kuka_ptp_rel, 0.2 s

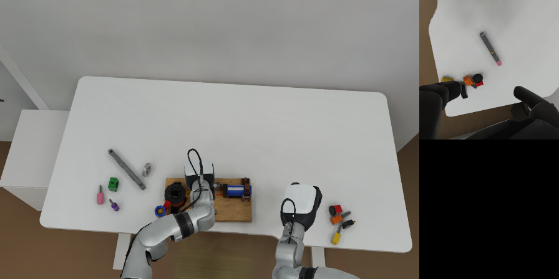R joints -30 -79 82 -47 -48 86 19, 311 -292 172, 30 -40 -86, 95 9 29, 65, tips -9 69 197, -14 154 200, -17 98 120, -37 101 116, -58 103 121. L joints -65 5 -78 32 0 70 -15, 408 -33 64, 6 -13 -99, 99 9 5, 0, tips -6 97 190, -6 112 193, 5 92 124, 26 97 121, 46 101 126. Camera -3 -30 1193, 45 0 -89, 0 -100 0

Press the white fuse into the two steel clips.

R: GRIP(72.1)
L: PTP_REL {A1 0.88, A2 -0.15, A3 0.07, A4 0.79, A5 0.18, A6 -0.73, A7 0.74}
